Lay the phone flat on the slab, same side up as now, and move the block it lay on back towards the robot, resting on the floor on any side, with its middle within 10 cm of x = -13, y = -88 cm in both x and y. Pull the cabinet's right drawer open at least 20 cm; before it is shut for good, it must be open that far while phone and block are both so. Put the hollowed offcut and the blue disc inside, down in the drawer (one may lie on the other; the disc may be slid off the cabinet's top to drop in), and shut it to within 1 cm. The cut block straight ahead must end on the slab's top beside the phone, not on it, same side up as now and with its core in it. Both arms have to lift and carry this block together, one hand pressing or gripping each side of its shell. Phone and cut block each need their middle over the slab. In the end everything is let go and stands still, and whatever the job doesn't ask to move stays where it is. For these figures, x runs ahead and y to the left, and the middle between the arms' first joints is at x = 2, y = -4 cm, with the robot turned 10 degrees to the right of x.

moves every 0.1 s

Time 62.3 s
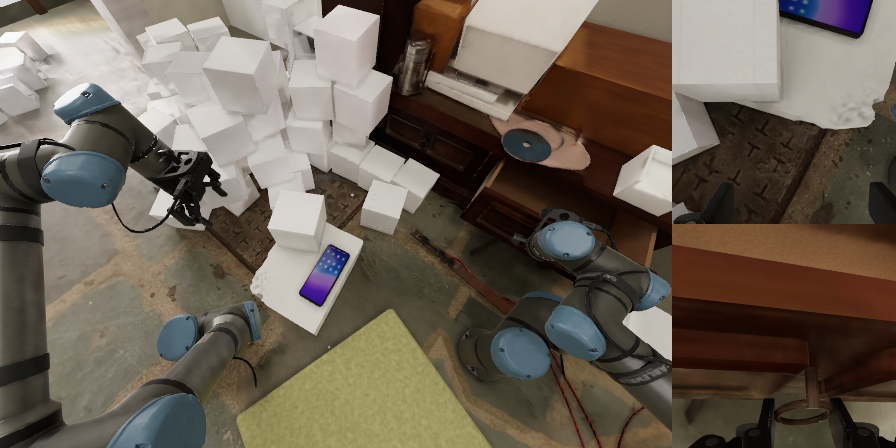C562 R647677321550582527575475439039 L420634334526597495481500402087

R492501489498501501490
R491501488498500502490
R489501486497501502490
R489501486497501502490
R490501487497501502490
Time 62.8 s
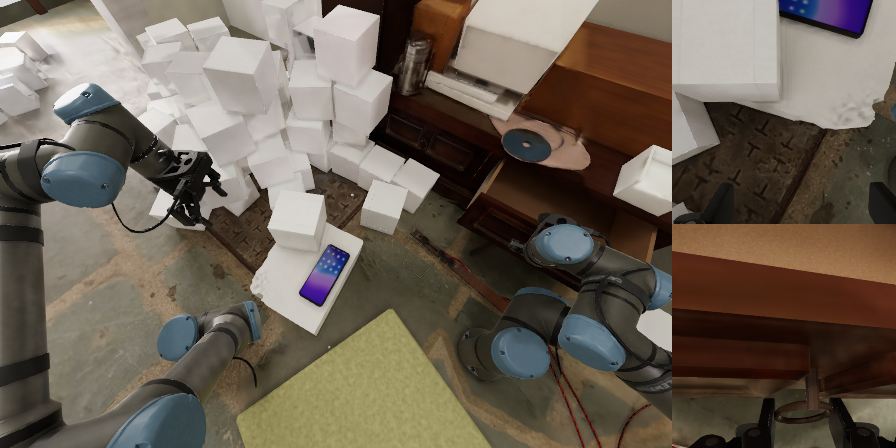C562 R643677316548584524575474439039 L420634334526597495481500402087

R490501486498500502490
R490501486498500502490
R491501489
R494501492
R496501494
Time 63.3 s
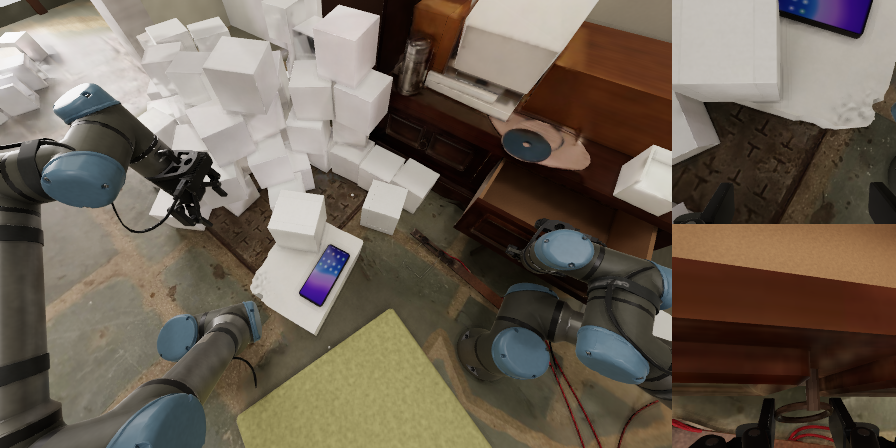C562 R639677311547586522575474440039 L420634334526597495481500402087

R498501496499501500521
R499500498499501500521
R500500499499500500521
R500500500500500500515
R498495498
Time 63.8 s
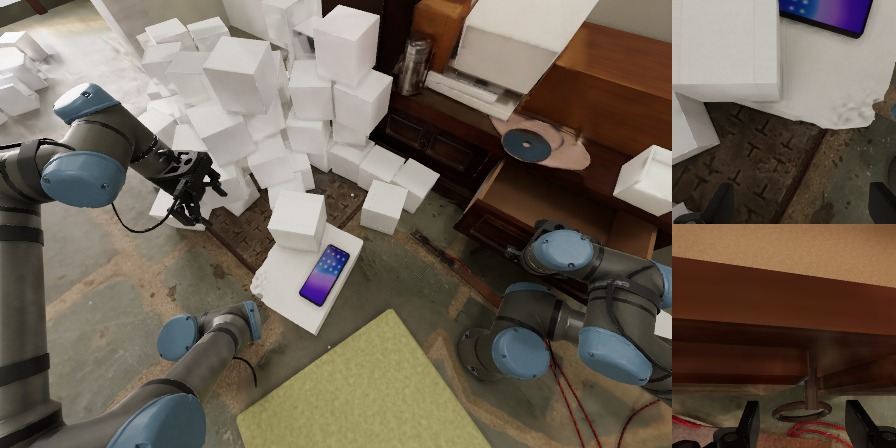C562 R639677310547586521575474439060 L420634334526597495481500402087

R496490496
R494485495
R495485494
R495485494
R495486494
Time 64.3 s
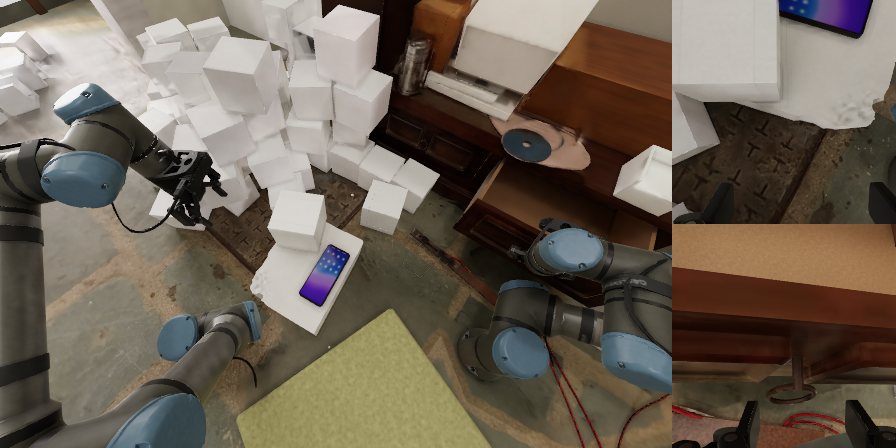C562 R637671308547586521575474439060 L420634334526597495481500402087

R495488496
R497489497500499501460
R498489498500499501460
R499493499500500500460
R499497499500500500460
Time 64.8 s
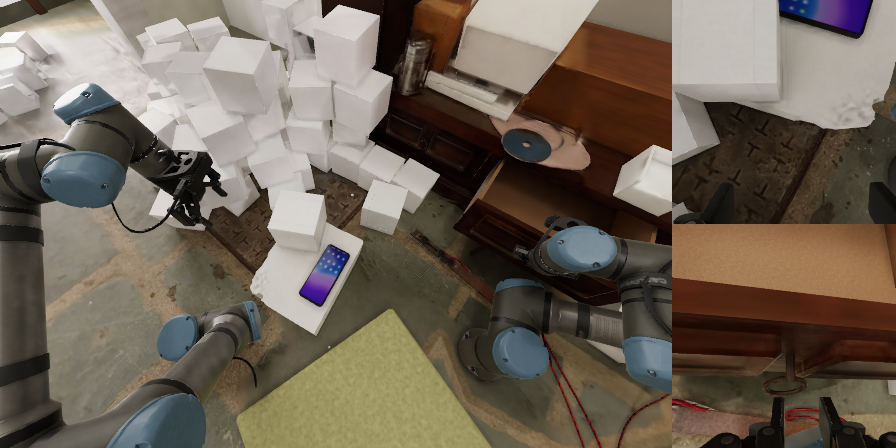C562 R636666307546586521575474439022 L420634334526597495481500402087

R499500500500500500475
R500500500500500500481
R500500500500500500495
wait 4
R497497501
R491488504499501502500
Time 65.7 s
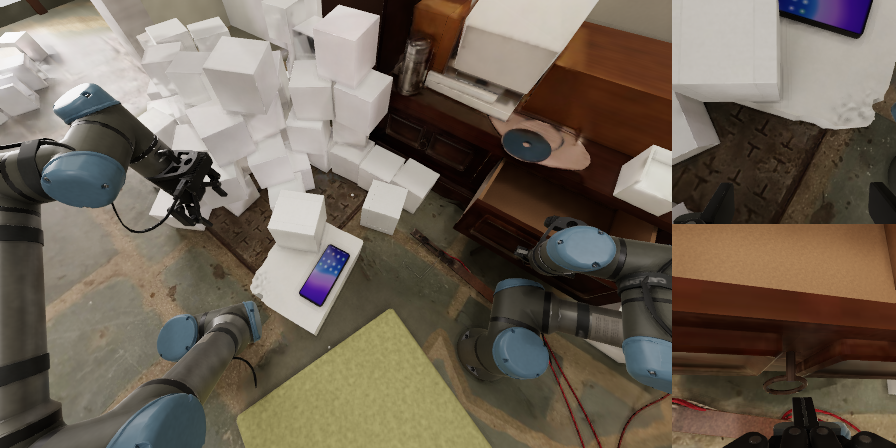C562 R635665307546586521575474440001 L420634334526597495481500402087

R482476509497502504500
R474465518495503507500
R467458531495502508500
R465455550496502510500
R468455570498502510500
